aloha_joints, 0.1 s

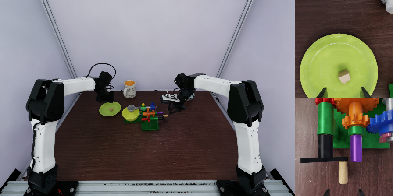R joints 26 121 103 -60 -28 -67, 375 -136 118, -4 49 -87, 100 8 0, 32. L joints -19 121 97 -40 -7 -17, 489 258 95, 44 -2 -90, 0 -100 2, 39. Camera -171 6 665, 77 -1 -63, 0 -100 1
[-0.332, 2.110, 1.692, -0.704, -0.120, -0.299, 0.41, 0.459, 2.106, 1.796, -1.053, -0.485, -1.165, 0.34]

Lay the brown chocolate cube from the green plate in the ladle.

[-0.330, 2.109, 1.679, -0.757, -0.116, -0.296, 0.41, 0.459, 2.106, 1.796, -1.053, -0.485, -1.165, 0.34]
